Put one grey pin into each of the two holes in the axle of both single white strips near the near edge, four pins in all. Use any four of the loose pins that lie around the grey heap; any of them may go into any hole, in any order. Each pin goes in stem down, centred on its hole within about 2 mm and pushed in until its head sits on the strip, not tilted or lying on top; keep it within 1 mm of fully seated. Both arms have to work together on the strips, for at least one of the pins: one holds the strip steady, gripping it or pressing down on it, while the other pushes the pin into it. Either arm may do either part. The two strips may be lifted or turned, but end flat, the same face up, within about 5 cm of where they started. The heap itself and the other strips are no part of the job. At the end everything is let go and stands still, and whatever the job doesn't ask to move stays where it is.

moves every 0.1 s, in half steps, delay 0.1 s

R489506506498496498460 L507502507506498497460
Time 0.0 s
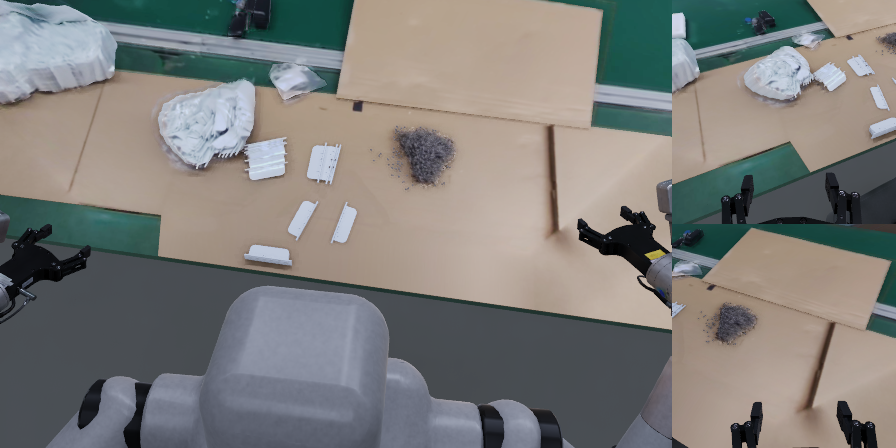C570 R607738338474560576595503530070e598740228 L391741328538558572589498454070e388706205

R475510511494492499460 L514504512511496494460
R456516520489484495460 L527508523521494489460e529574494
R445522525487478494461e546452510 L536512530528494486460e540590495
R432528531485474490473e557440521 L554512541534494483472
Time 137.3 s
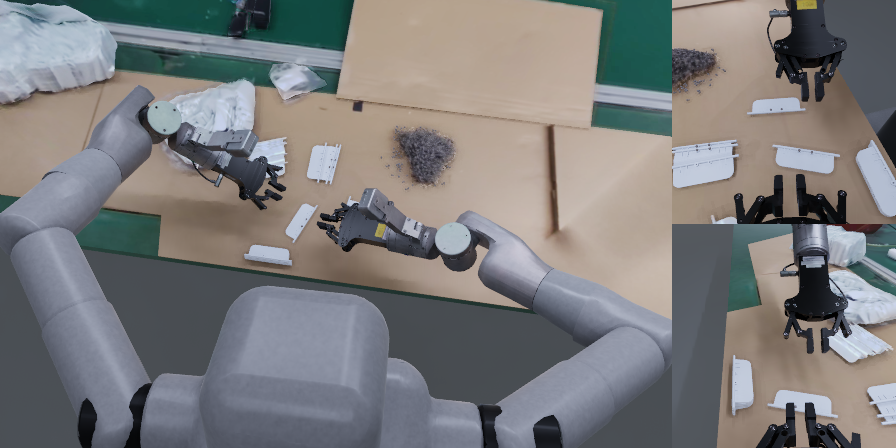C570 R491778350411534530532500595010e606721284 L473782365578556473468500405013e398704319

done
